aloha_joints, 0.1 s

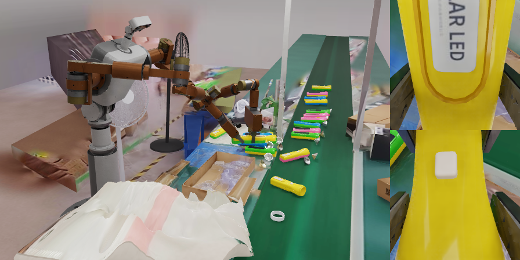R joints 26 93 -12 -66 49 56 79, 566 109 150, 59 31 -74, 46 -89 -1, 47. L joints -9 100 -74 -47 -17 113 -68, 617 137 148, -1 0 -100, 47 -89 0, 45. Camera 966 -1681 861, -32 88 -34, 94 34 0
[-0.149, 1.754, -1.297, -0.822, -0.294, 1.972, -1.179, 0.53, 0.454, 1.621, -0.213, -1.156, 0.852, 0.977, 1.376, 0.56]

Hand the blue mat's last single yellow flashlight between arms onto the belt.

[-0.149, 1.754, -1.297, -0.822, -0.294, 1.971, -1.178, 0.78, 0.452, 1.616, -0.210, -1.160, 0.848, 0.974, 1.363, 0.33]
